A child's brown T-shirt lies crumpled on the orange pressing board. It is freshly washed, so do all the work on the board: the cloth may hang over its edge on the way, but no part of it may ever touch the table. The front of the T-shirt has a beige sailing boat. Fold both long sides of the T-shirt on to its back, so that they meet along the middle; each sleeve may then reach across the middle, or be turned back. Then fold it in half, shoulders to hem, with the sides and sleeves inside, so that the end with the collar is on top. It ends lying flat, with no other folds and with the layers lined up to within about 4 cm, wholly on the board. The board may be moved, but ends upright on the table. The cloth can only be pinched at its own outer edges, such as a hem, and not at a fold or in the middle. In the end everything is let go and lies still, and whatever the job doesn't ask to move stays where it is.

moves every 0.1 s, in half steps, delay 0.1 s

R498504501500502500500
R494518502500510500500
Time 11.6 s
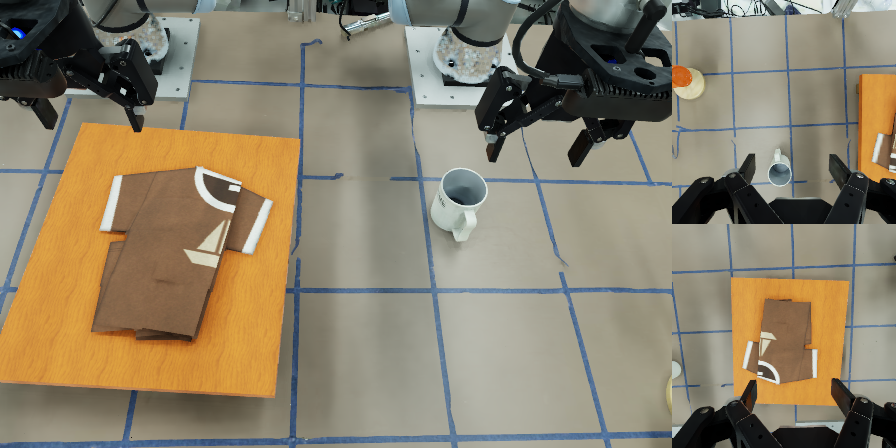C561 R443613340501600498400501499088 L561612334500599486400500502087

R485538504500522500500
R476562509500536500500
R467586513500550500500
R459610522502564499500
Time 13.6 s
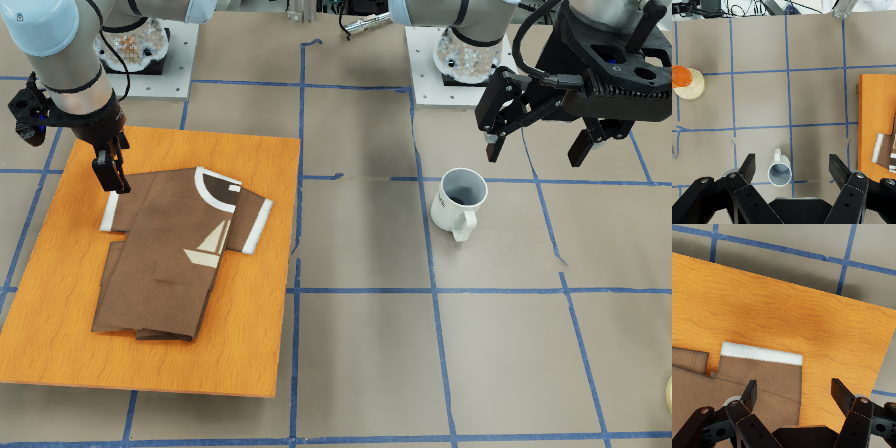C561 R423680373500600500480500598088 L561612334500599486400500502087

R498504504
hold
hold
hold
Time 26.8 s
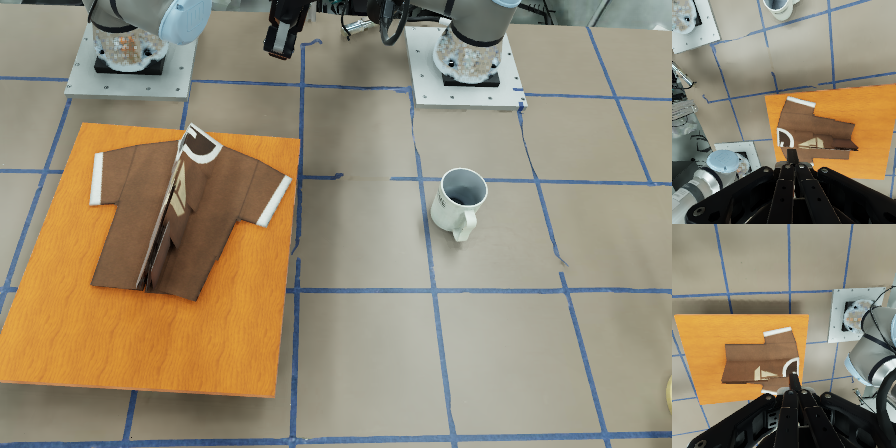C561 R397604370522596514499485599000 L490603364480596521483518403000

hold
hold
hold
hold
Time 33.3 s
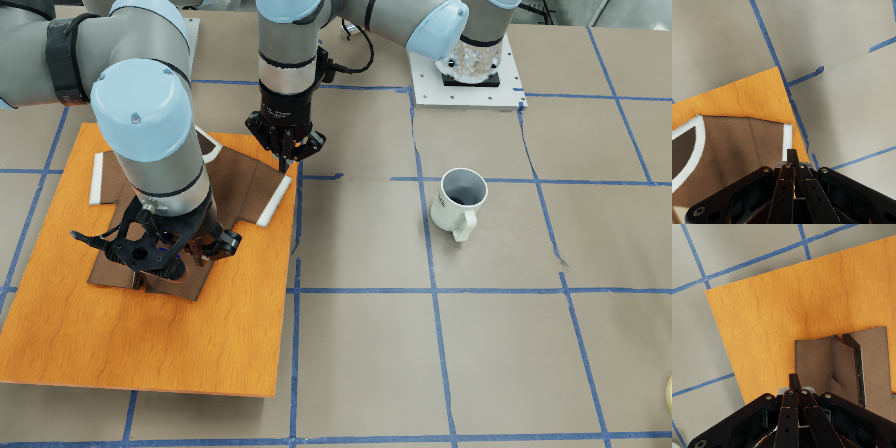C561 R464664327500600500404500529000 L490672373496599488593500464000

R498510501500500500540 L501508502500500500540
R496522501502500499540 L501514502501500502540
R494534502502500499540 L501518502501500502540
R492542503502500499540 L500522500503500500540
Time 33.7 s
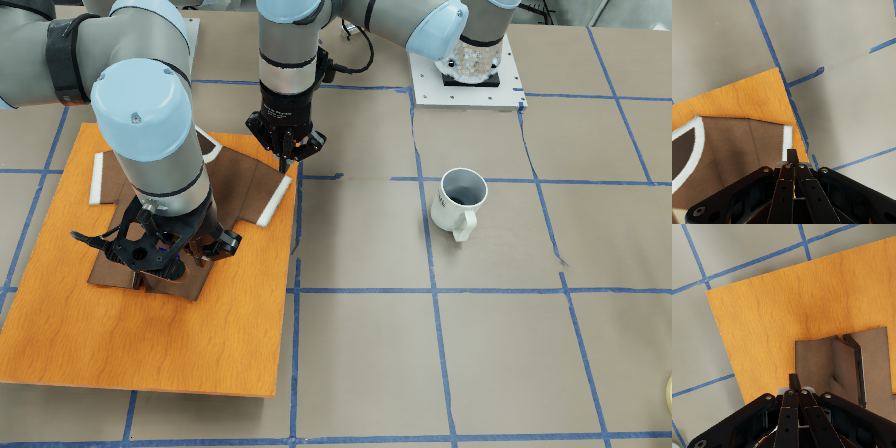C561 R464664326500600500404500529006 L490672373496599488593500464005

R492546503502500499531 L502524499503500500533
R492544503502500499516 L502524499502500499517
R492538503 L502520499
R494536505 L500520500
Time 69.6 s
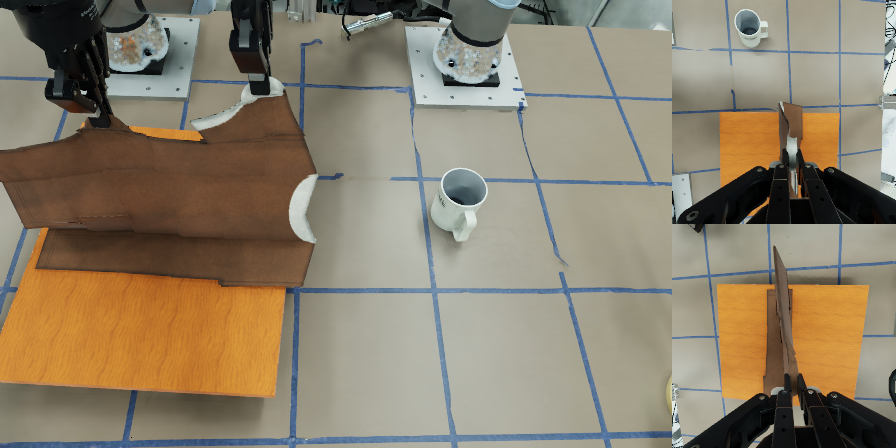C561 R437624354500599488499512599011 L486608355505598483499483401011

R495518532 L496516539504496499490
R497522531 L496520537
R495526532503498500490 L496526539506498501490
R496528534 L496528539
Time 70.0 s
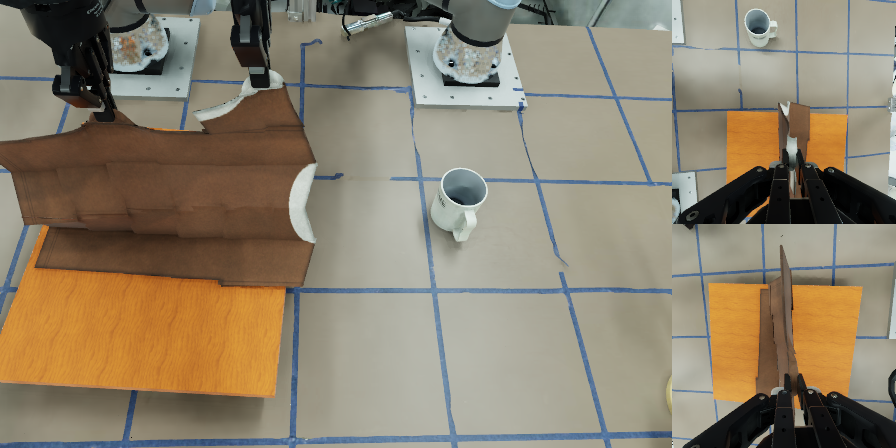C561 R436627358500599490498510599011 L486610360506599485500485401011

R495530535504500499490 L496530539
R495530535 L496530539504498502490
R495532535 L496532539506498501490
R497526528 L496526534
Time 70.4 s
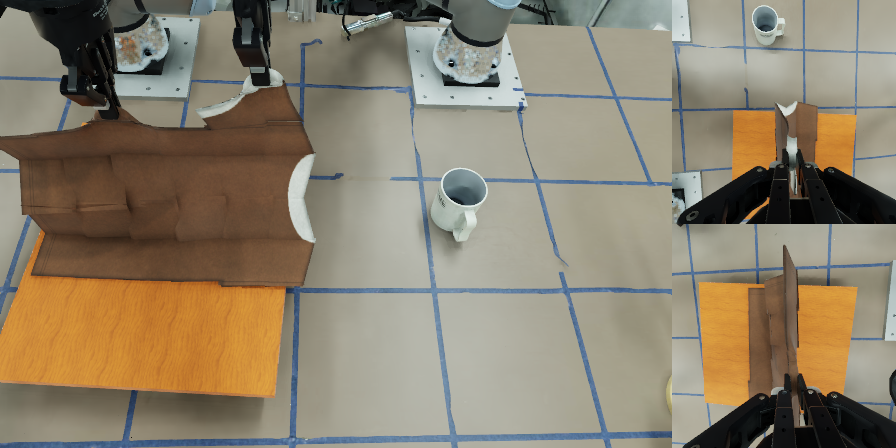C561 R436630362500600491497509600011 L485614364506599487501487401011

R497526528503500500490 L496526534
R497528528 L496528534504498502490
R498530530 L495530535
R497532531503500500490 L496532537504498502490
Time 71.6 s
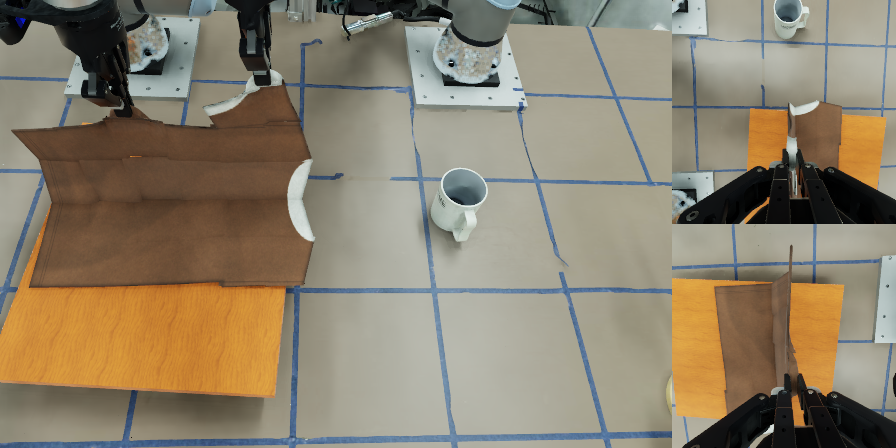C561 R435641373500600495498505600011 L484625376505600493503493400011

R500538528503500500490 L498538532506498501490
R500538528504500499490 L498538532
R498538530 L498538532
R499532524 L498532527504500502490
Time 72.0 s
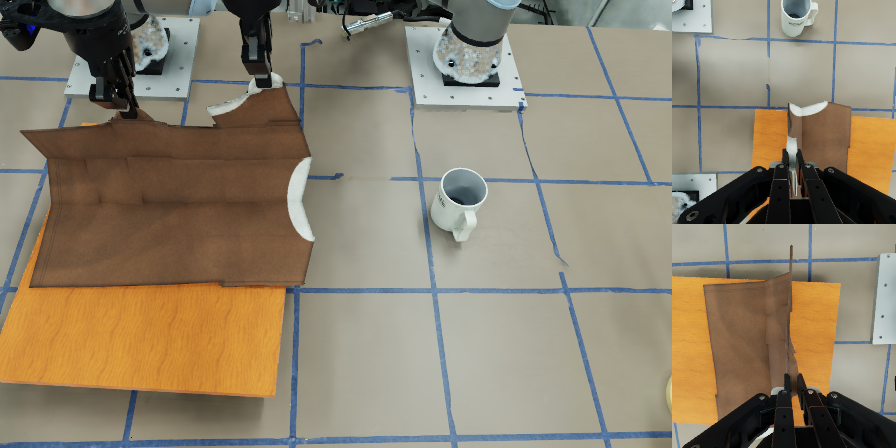C561 R435645376500600497498503600011 L484630379506600495504495400011

R499532524 L498532527
R500534523503500500490 L498532527504498502490
R499536524 L500536528
R500538526 L498538530506498501490
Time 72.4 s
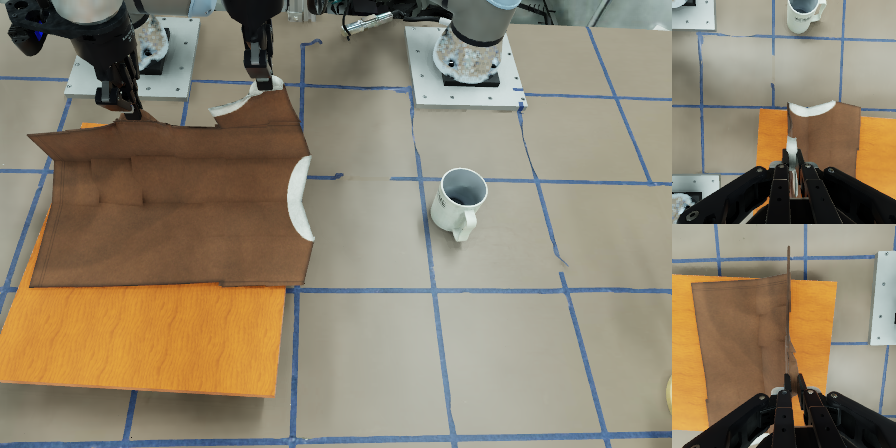C561 R434650379500600498498502600011 L484634382505600497504497400011

R500538526503500500490 L499540531
R498540527 L499540531
R498540527503500500490 L499540531506498501490
R500534523 L500532526
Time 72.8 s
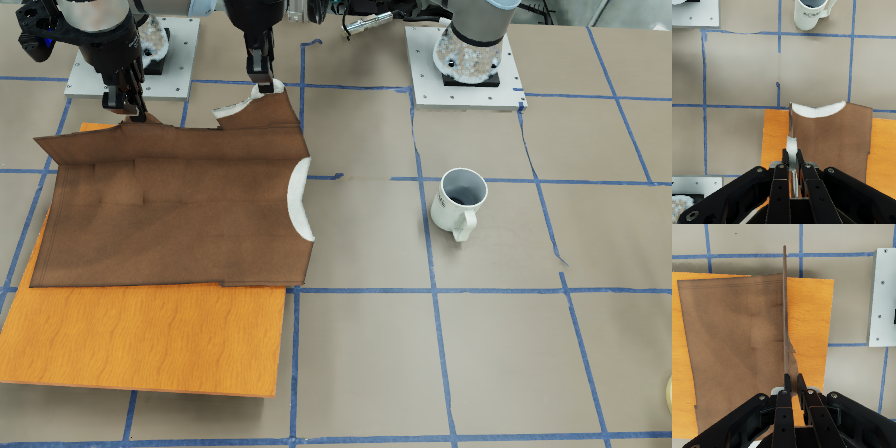C561 R434654382500600499498501600011 L484639386505600499505499400011

R498534514 L500534513
R499534506 L500534503501502502490
R500538500 L499538493
R500542497 L499542486
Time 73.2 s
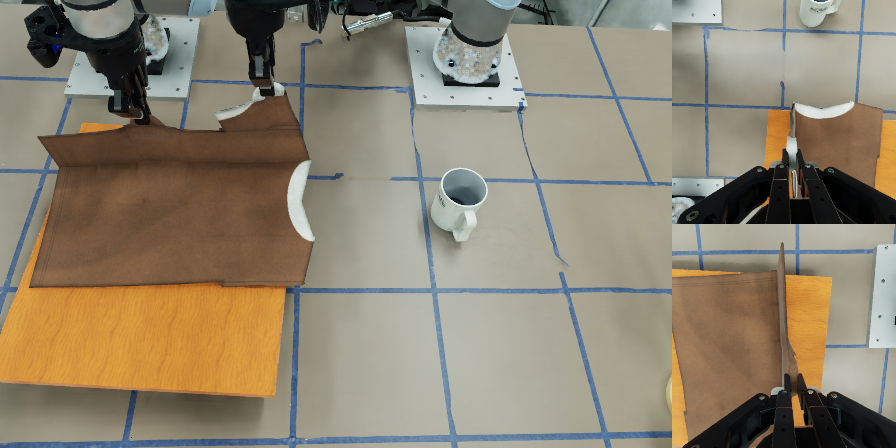C561 R434658384500600500498500600011 L483643387505600500505500400011

R501544494 L501546482500504500490
R500536490 L500538474500506500490
R500526487 L502532468500506500490
R501518482 L502524460501508502490
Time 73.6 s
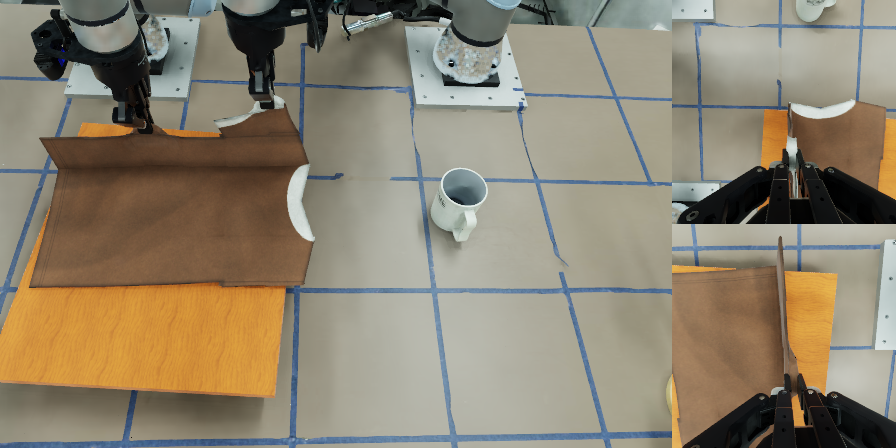C561 R434663383500600500498500600011 L483648385504600500503500400011

R499514480 L502520458501508502490
R501510479 L501516453500508503490
R501508476 L501514453500508503490
R501508476 L500514452500508503490
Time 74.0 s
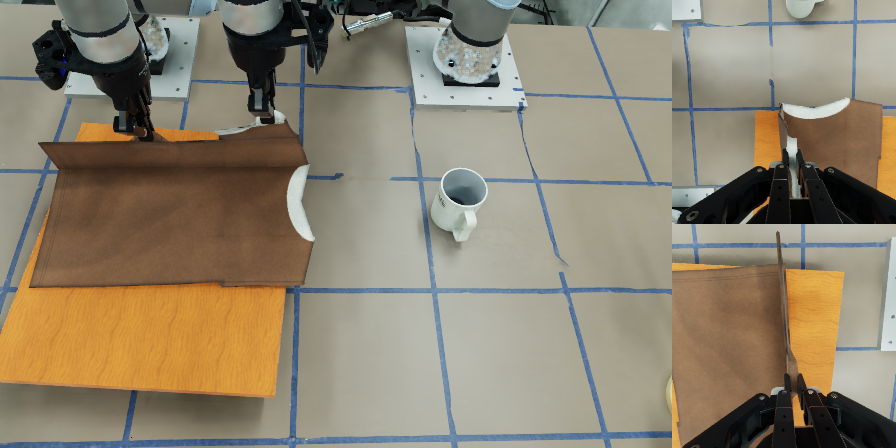C561 R434665381500600500498500600011 L484650380504600500500500400011

R501506482 L500512462500506503490
R501506482 L499514463500506503490
R501508482 L500518464500506503490
R501508482 L500520462500508503490
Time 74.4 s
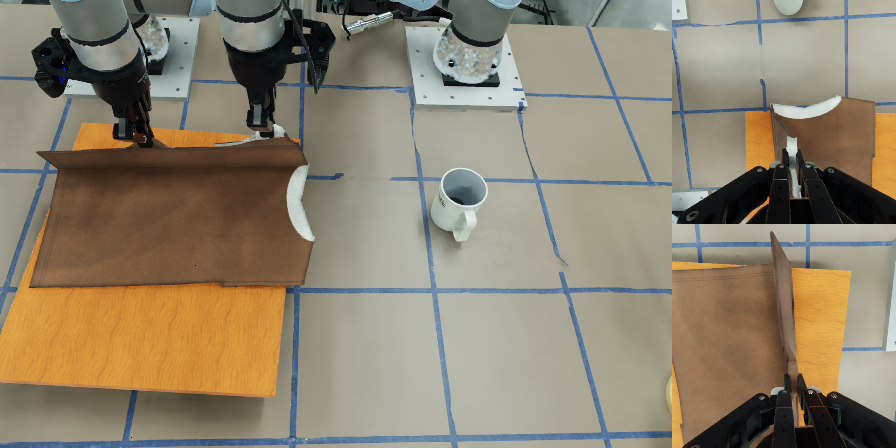C561 R434666379500600500498500600011 L484652375503600500497500400011

R501510482 L499524460501508504490
R501510482 L500524459501508504490
R499512480 L500526459501508504490
R499512480 L500526459499508506490
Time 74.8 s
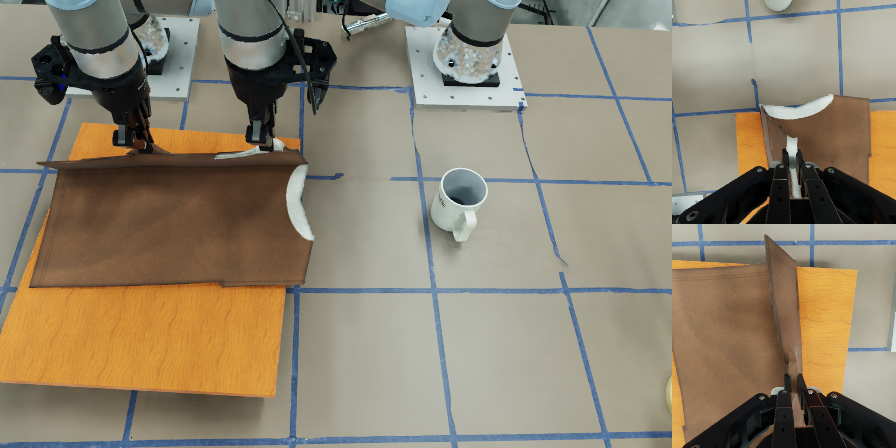C561 R434667377500600500498500600011 L484655371502600500494501400011

R502510483 L500522464498506504490
R500512484 L499526470499506506490
R500516484 L499530473499504506490
R500518484 L498536476501504507490
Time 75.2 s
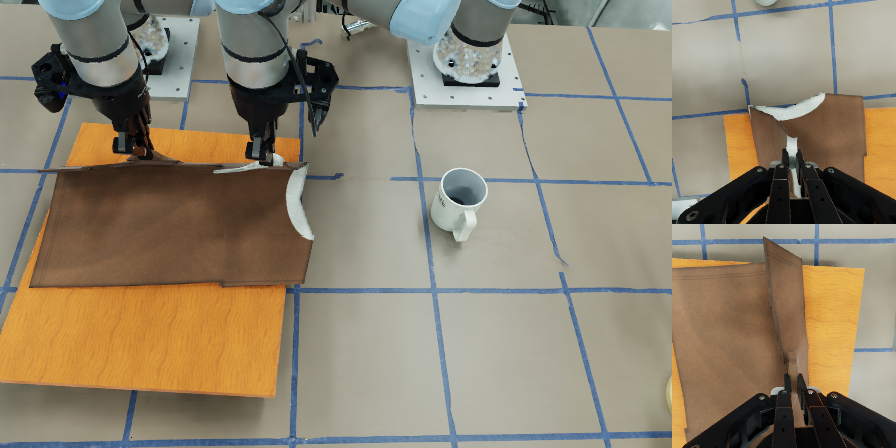C561 R434668375500600500498500600011 L484658366500600500491500400011

R500522484 L500542477502504509490
R500524484 L501544479502504509490
R500524484 L501544479502504509490
R502526486 L501544479502504509490
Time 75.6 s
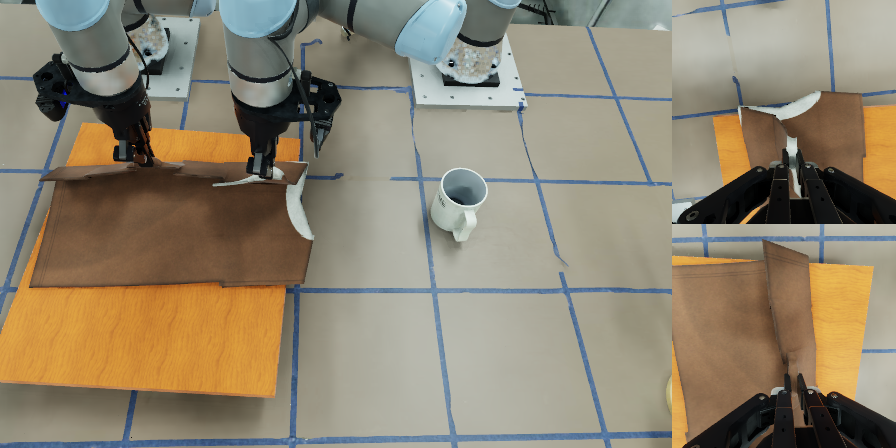C561 R434671372500600500498500600011 L484663363496600501489500401011

R501520489 L499536483501504507490
R501522489 L500538484501504507490
R500524490 L500540487501504507490
R500526490 L500542487501504507490
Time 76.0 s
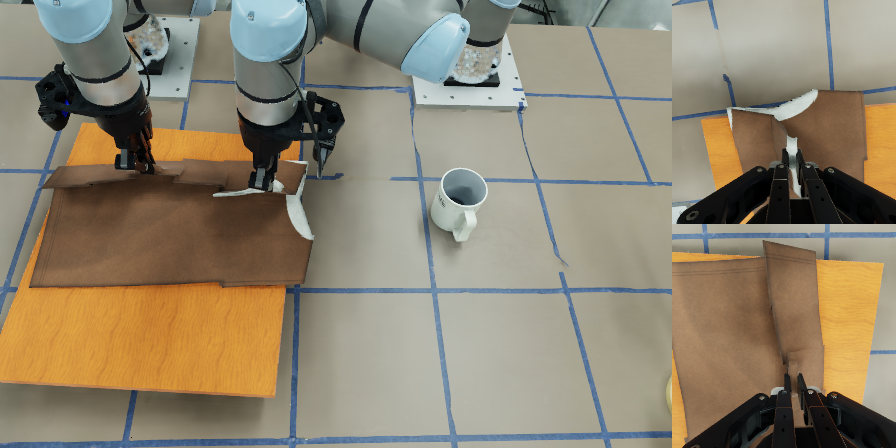C561 R434673371500600500498500600011 L484667361493600501488500401011

R500528490 L500546487502502509490
R501528489 L500548487502502509490
R501530489 L500548487502502509490
R501530489 L500550487502502509490
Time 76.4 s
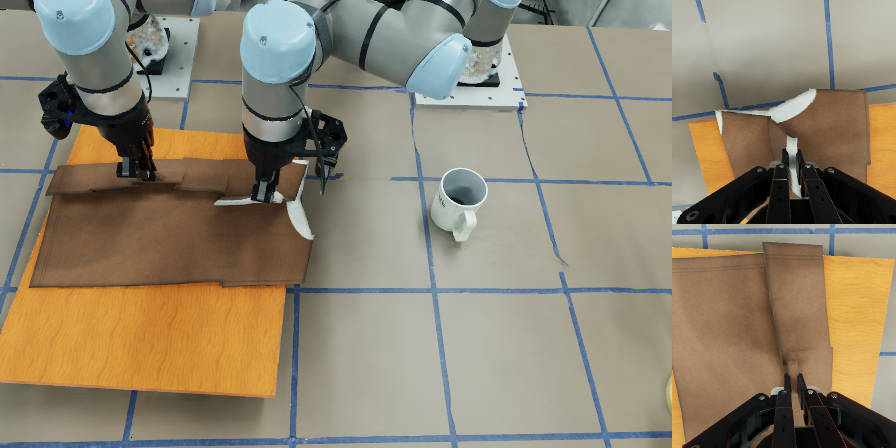C561 R434676369500600500498500600011 L484672359490599501487500401011

R501524492 L501540492501502507490
R501518494503500500525 L501530494501502504525
R500512497503500500525 L500518497501502504525
R499506498502500499525 L500510500500502503525
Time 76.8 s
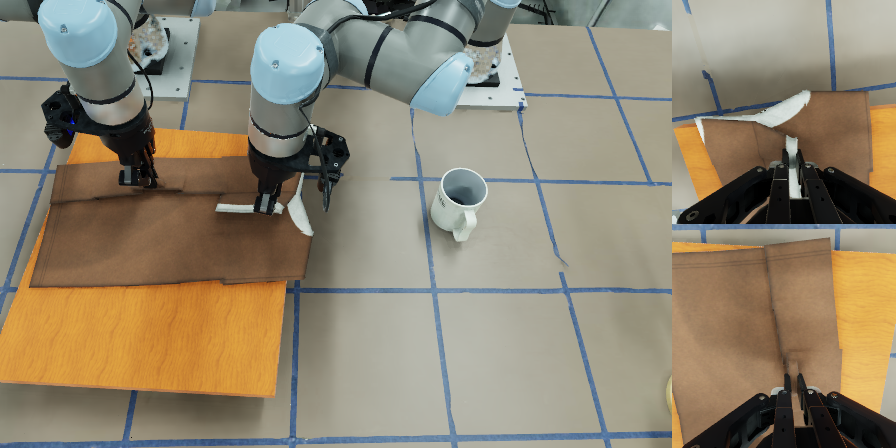C561 R435679368500600500498500600011 L484677357487599502486500401011

R500502497500500500525 L498506501501500502525
R500500500500500500518 L500504503500500500522
R500500500
hold
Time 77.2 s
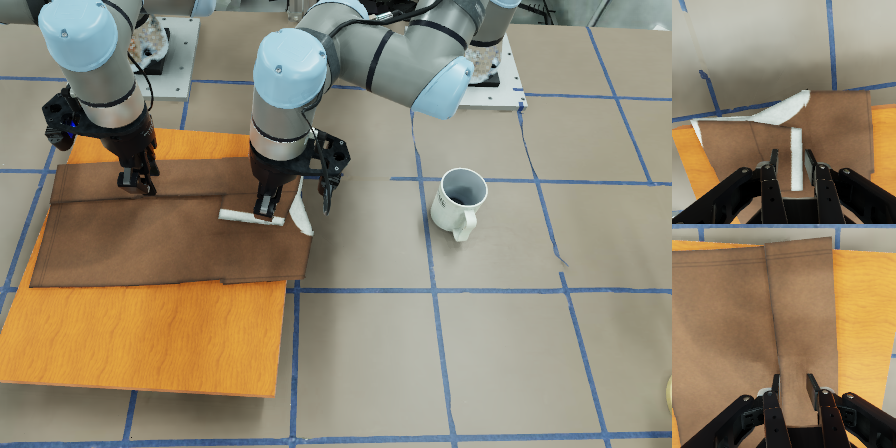C561 R434680368499600501498499600036 L484677357486599502485500401036

hold
hold
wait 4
R500458500500500500507 L500456497500500500507
R502416499500500500507 L500414497500500500507
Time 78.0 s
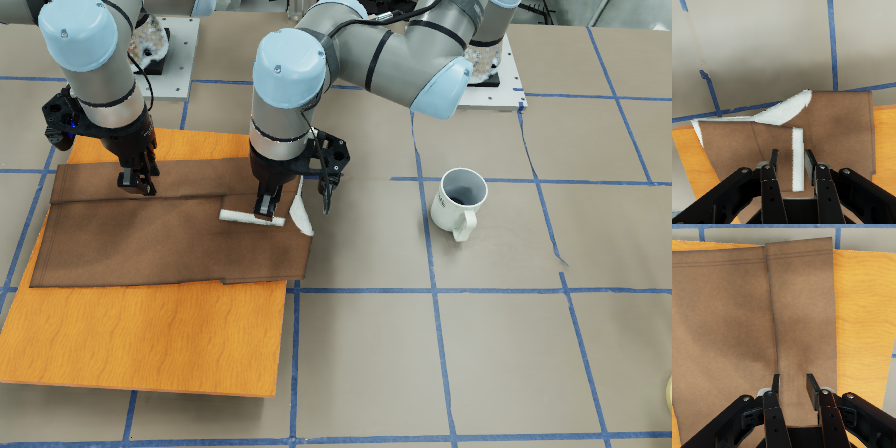C561 R434680368499600500498499600036 L484678358487599502485500401036

R502372499500500500507 L500370497500500500507
R502342499500500500507 L500338497498500501507
R501370502 L500366497
R501406502 L500404500
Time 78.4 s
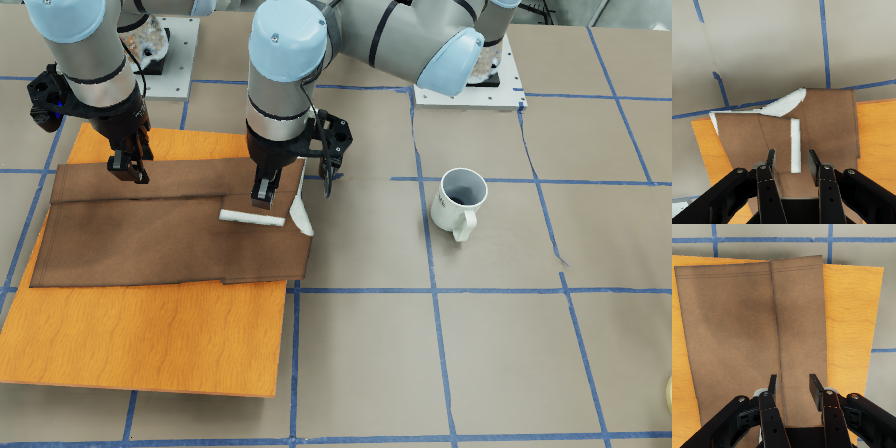C561 R435667368499600501497499600043 L484665357487599502485501401043

R500446503 L500442500
R501472502 L500470500
R501486502 L499484498
R500494500 L499490498
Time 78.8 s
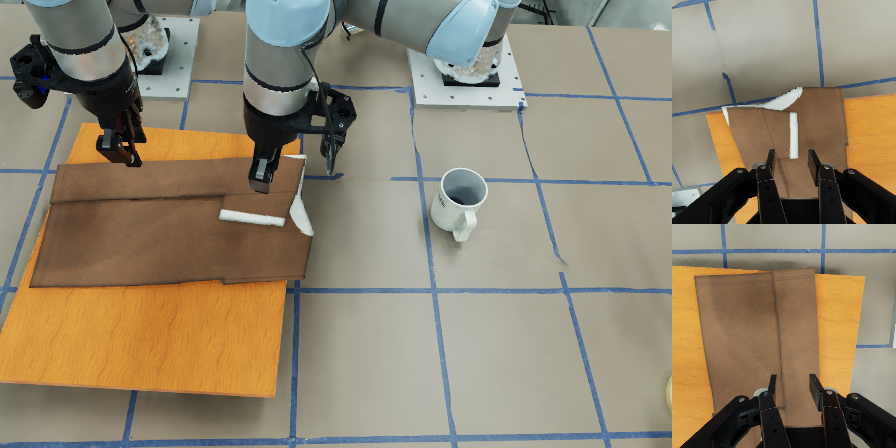C561 R435658368499600501497499600043 L484656358487599502485500401043

L499494498
hold
hold
hold
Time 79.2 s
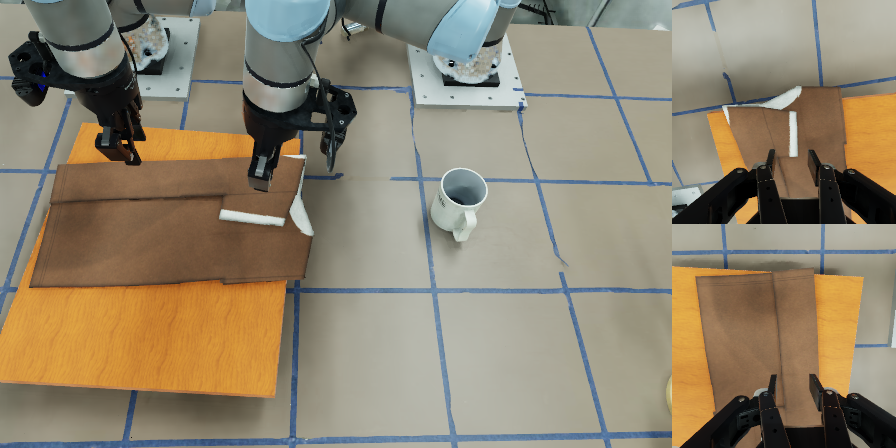C561 R435658368499600501498499600043 L484655357486599502485500401043

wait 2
L503502498
L509498495501504502500
L518492493501506502500
L528486490501512502500
L540478486501516502500
L551468480500520503500
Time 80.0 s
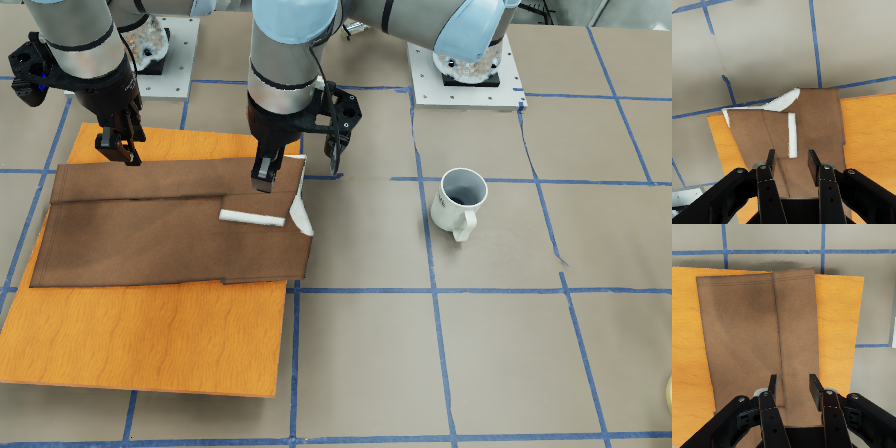C561 R435658368499600500498500600043 L485655357486599502483500401043

L563462476501524504500
L576454473499530506500
L586448473499534506500
L596442472499538508500
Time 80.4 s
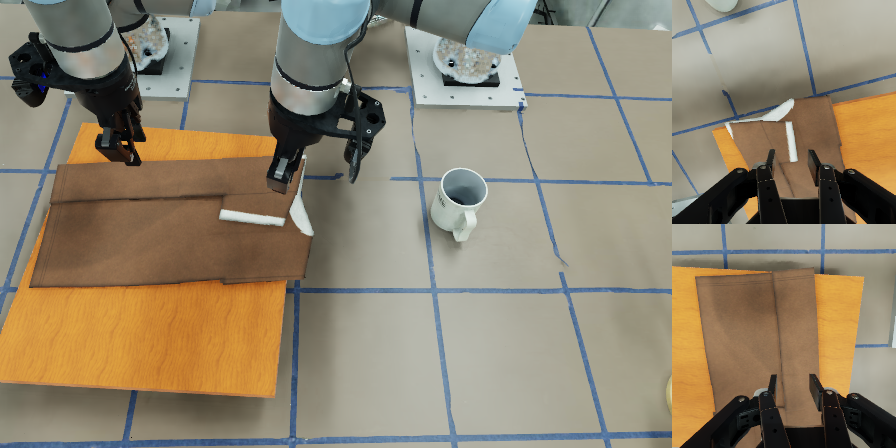C561 R435658368499600500498499600043 L493650354484599504473500404043

L604436473499540508500
L611432476497542510500
L616428479496546511500
L622424482496548514500
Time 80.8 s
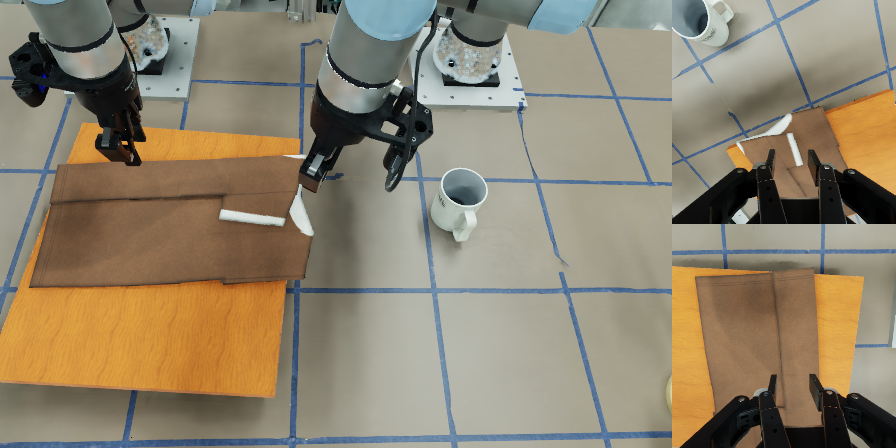C561 R435658368499600501498499600043 L506642350481598506456498410043

L625422487494550515500
L626420491492550516500
L628418497490552516500
L628416503488552517500
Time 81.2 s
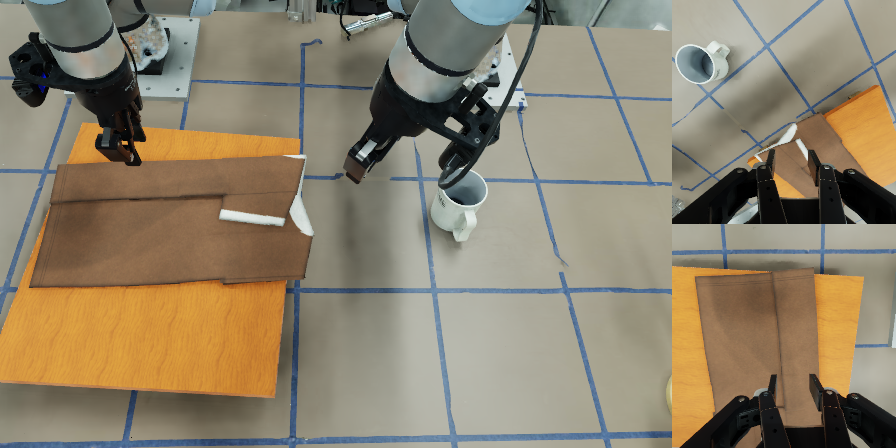C561 R435658368499600501498499600043 L520634348477597508441493420043

L627416509487552518500
L624416514485552520500
L620416519482550519500
L616416523479550519500
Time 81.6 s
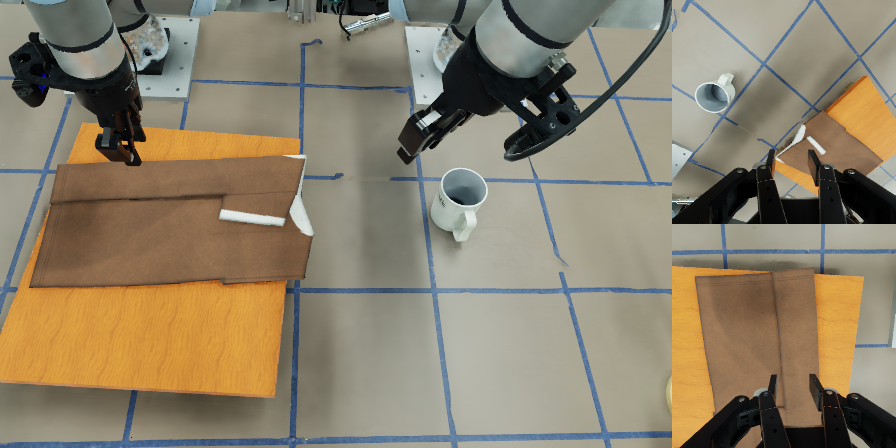C561 R435658368499600501498499600043 L535624349472596508426484435043

L609418528479548519500
L605420532478548517500
L597424535478546517500
L591426537477544516500
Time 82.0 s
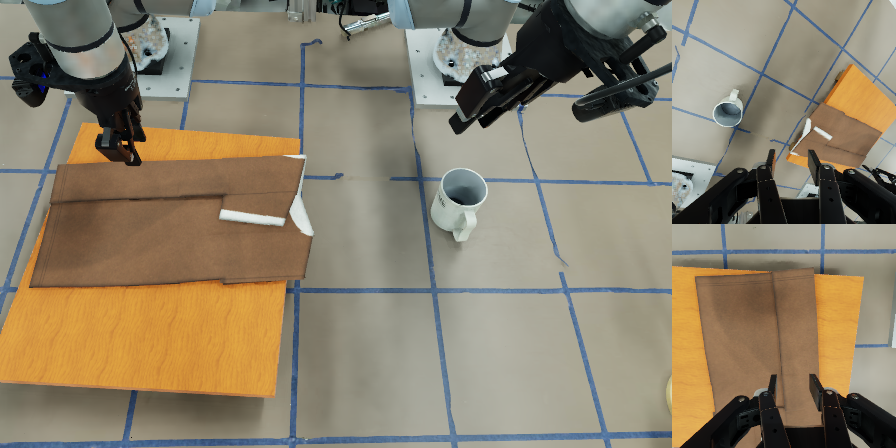C561 R435658368499600501498499600043 L548614352466594507416473453043

L584430538477542516500
L576434537476538514500
L568438538476536514500
L560444537476532512500
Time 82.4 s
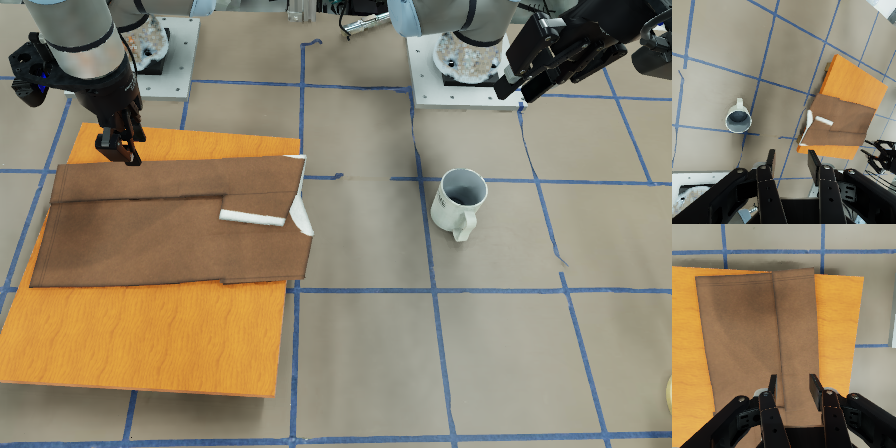C561 R435658368499600501498499600043 L559606356461592504411463472043

L550448534477530510500
L543454532479526509500
L537460527483522508500
L530468525485518507500
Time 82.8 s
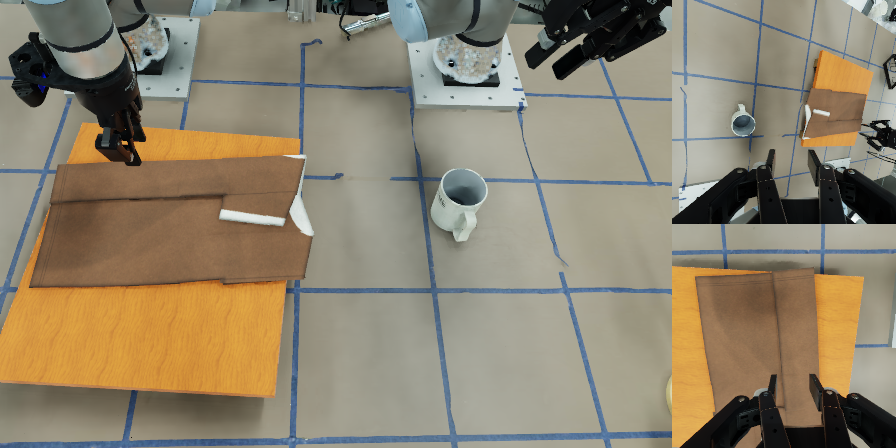C561 R435658368499600501498499600043 L566599360457590501411457487043

L523474520488514504500
L516482513492510503500
L509488508494508502500
L507494505
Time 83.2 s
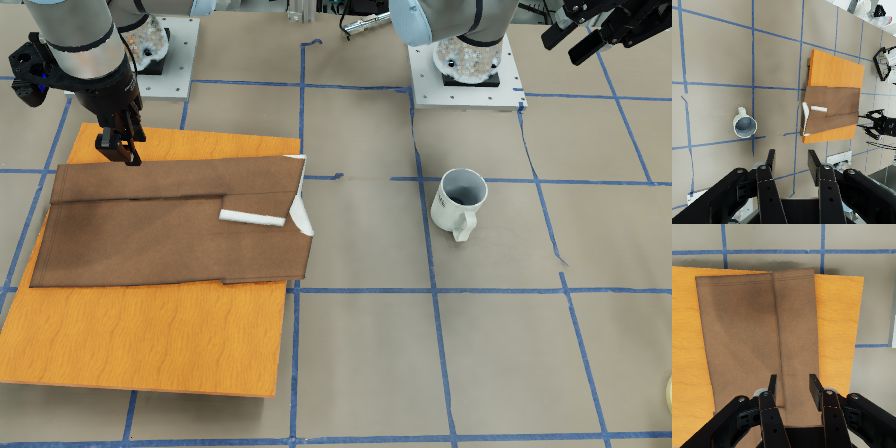C561 R435658368499600501498499600043 L569596363455589499411455495043

L502496503
hold
hold
hold
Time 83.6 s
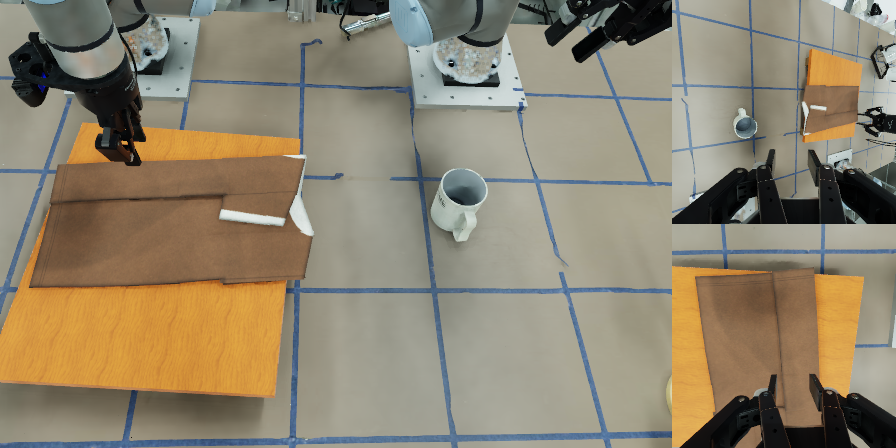C561 R435658368499600501498499600043 L569595363454589498411454497043

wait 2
R504502489
R516510456500498500500
R536524410500496500500
R561548362500494500500
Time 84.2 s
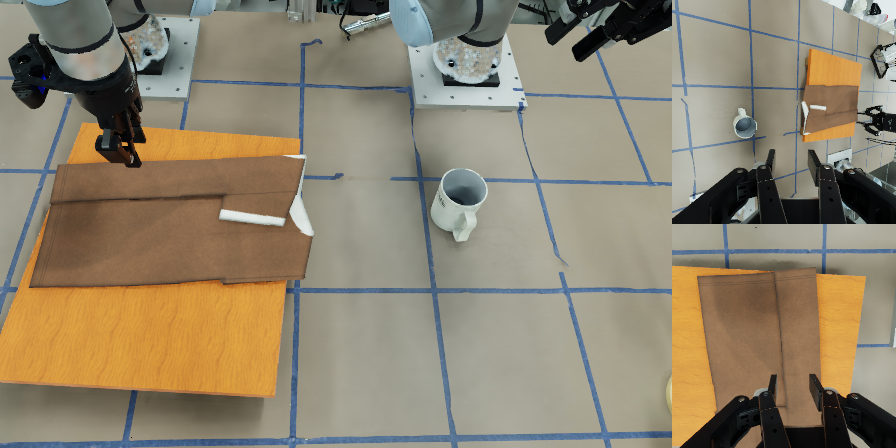C561 R435658366500600500497500600043 L569595363454589498411454498043

R584574323500492500500
R605602304500492500500
R614622307500492500500
R612626329500492500500
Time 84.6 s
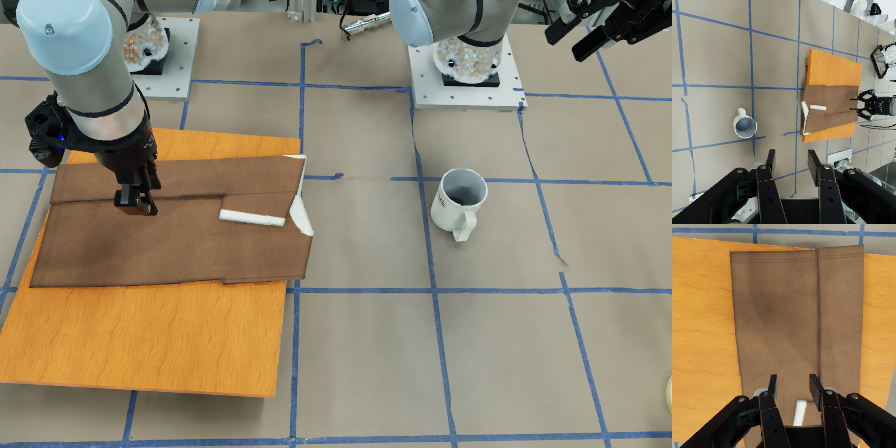C561 R444665347500600500494500600043 L569595363454589498411454497043

R592610368500494500500
R564580413
R540550450
R521528475
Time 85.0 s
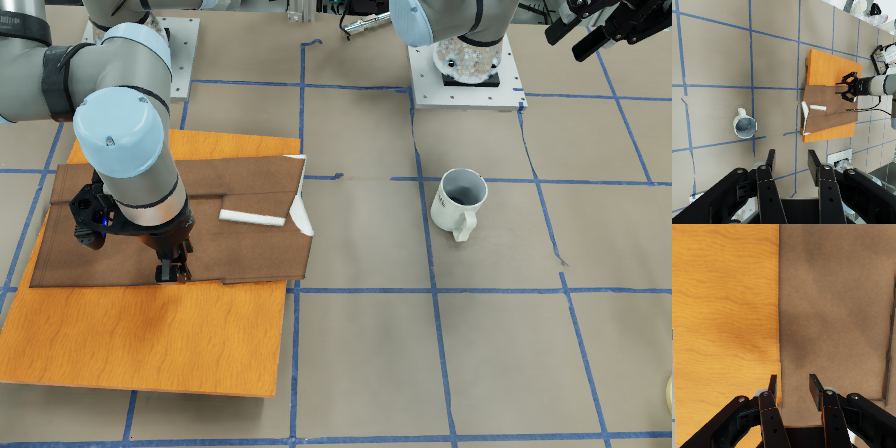C561 R455678330500600500492500600043 L569595363454589498411454497043

R510514490
R503508495
R502506499
R502504499
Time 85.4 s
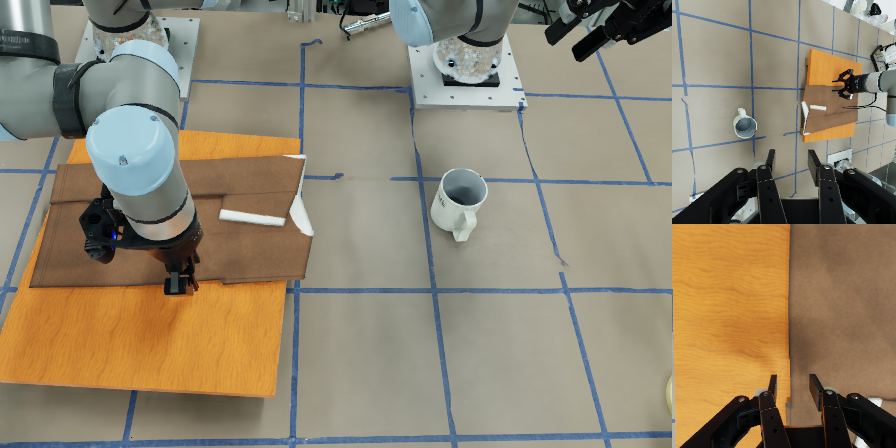C561 R457680328500600500491500600043 L569595363454589498411454498043

hold
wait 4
R498506504
R499514506
R499514506500500500460
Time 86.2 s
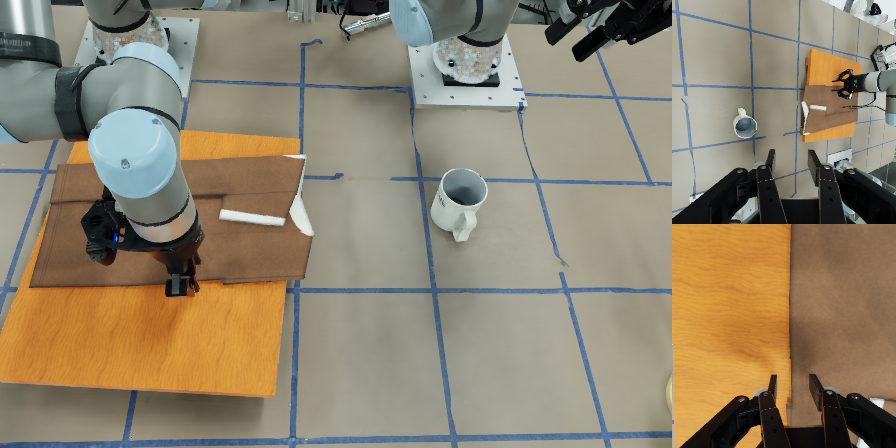C561 R457681327500600500491500600043 L569595363454589498411454498043

R499514506500500500460
R498510504500500500460
R500506503
R498504501500500500469
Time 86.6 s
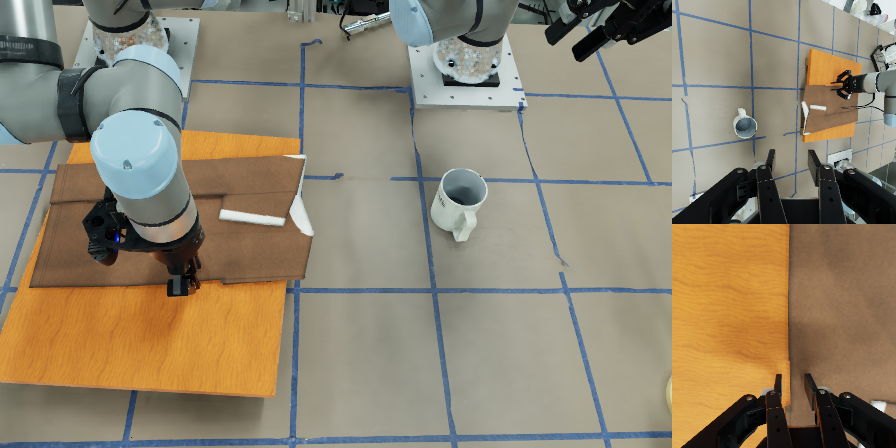C561 R457682328500600500491500600024 L569595363454589498411454498043

R498504501500500500483
R498502501502500499489
R498502501502500499489
R500500500500500500489
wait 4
R499460508483500498490
R498422517466500496490
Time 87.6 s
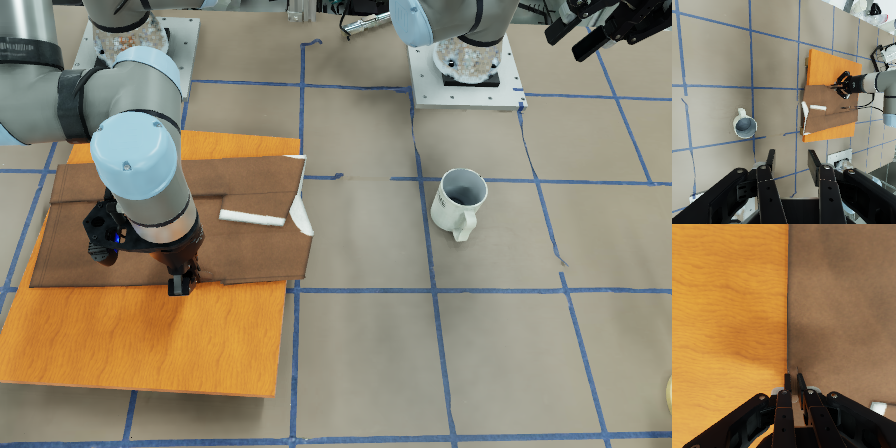C561 R457683328500600500491500600011 L569595363454589498411454498043

R496394539451500496490
R495378561439500495490
R494400566445500495490
R493426565455500495490
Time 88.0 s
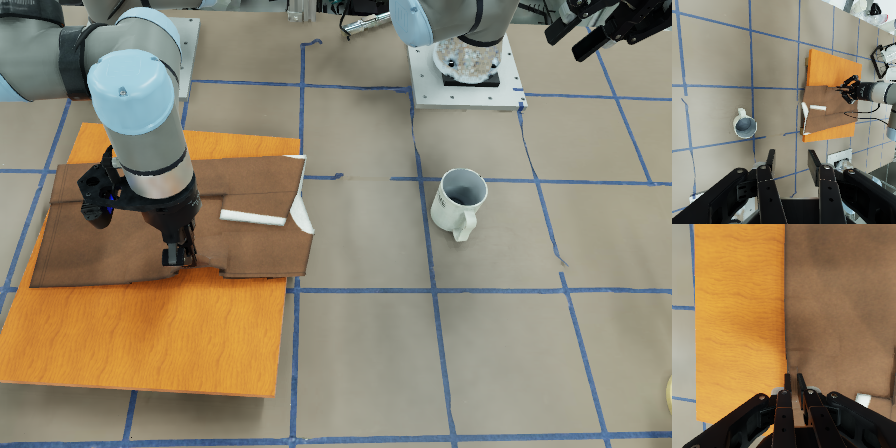C561 R457672332501599483491517598011 L569595363454589498411454498043

R493450559463500496490
R494466553470500498490
R496476549475500497490
R495480548476500499490
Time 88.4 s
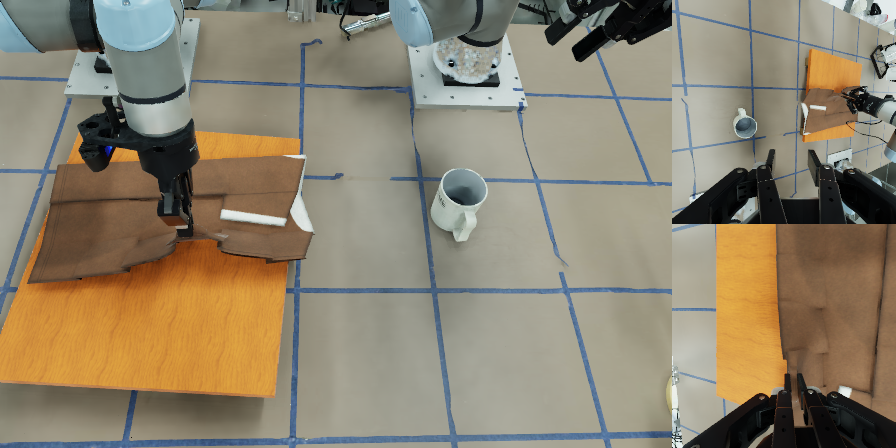C561 R456665339503594467492534594011 L569595363454589498411454498043

R496484537480500498490
R496492537480500498490
R496498537480500498490
R497504541480500498490
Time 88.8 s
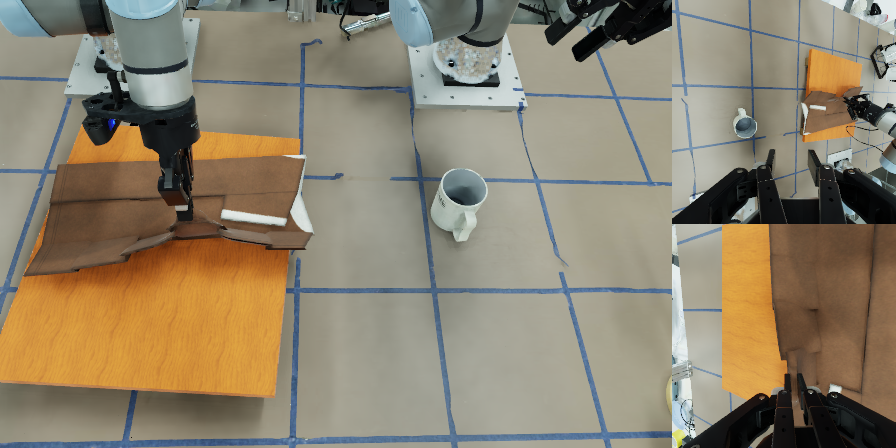C561 R456663344504591458492542590011 L569595363454589498411454498043

R496508544479500499490
R495508545478500497490
R495510545478502497490
R496506537480502498490
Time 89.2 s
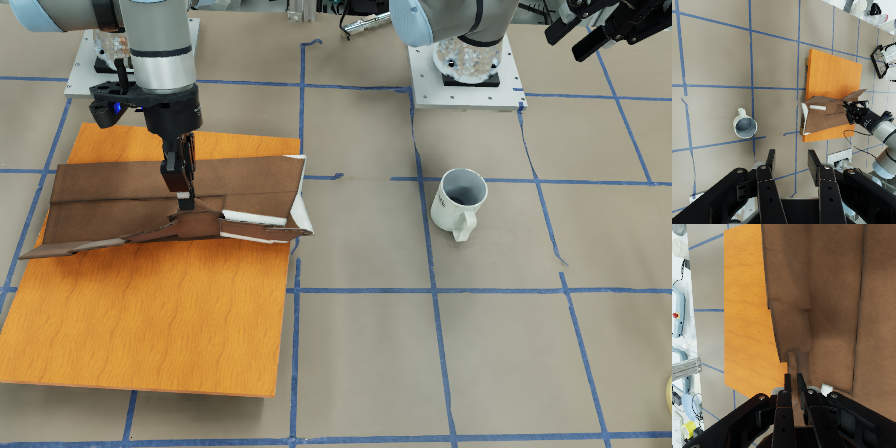C561 R455664349505587451492549587011 L569595363454589498411454498043

R496512534482502499490
R497518531482500499490
R497524531480500498490
R497530531480500498490
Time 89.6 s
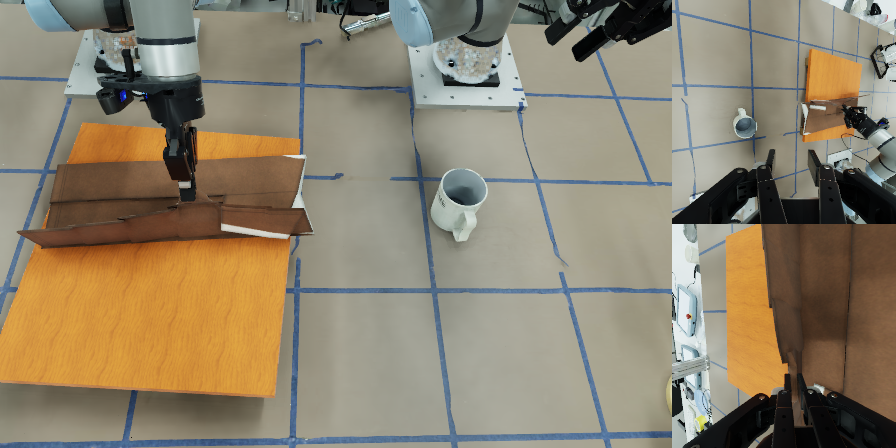C561 R455666354505583444493556582011 L569595363454589498411454498043

R498534532480500498490
R498534532479500499490
R497530528482500499490
R498522520486500498525
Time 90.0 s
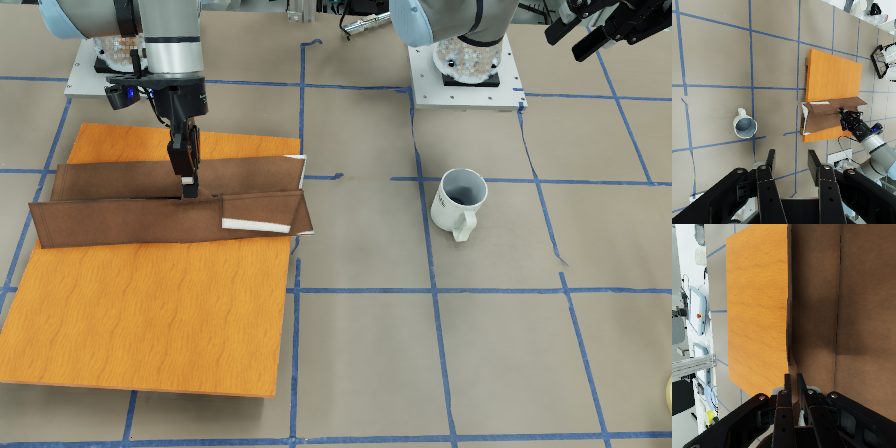C561 R455670358506577436493564577011 L569595363454589498411454498043

R498512514492500499525
R498506507496500498525
R498502504497500500525
R498502501499500498518
